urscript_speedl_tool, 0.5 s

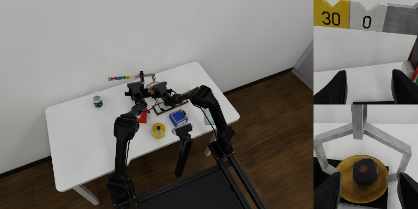R 8 1101 909, -33 47 82, 93 0 37, 50. L -144 1023 880, -25 25 94, 97 0 26, 40. Camera 1181, 0 81 58, 100 0 0

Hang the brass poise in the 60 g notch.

speedl(in_tool([0.002, -0.001, 0.000, 0.00, 0.00, 0.00]), a=5) # right
rq_move(122) # right
speedl(in_tool([0.000, 0.000, 0.000, 0.00, 0.00, 0.00]), a=5) # left
rq_move(150) # left
